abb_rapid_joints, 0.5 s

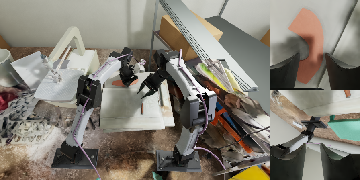R joints 17 108 100 -83 -34 49, 277 -61 178, -17 54 -82, -57 -73 -37, 29. L joints -26 142 131 -63 16 44, 459 24 26, 11 -35 -93, -95 -31 0, 54. Camera -91 -28 811, 53 0 -85, 2 -100 1
T_ROB_R: MoveAbsJ [17.1,107.6,100.3,-83.1,-34.5,49.5], vmax, fine, tool0;
T_ROB_R: g_MoveTo 29.4;
T_ROB_L: MoveAbsJ [-25.8,142.5,131.0,-63.4,15.6,44.1], vmax, fine, tool0;
T_ROB_L: g_MoveTo 53.6;

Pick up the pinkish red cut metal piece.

T_ROB_R: g_MoveTo 29.6;
T_ROB_L: MoveAbsJ [-25.9,142.5,129.5,-62.3,15.3,43.1], vmax, fine, tool0;
T_ROB_L: g_MoveTo 53.9;
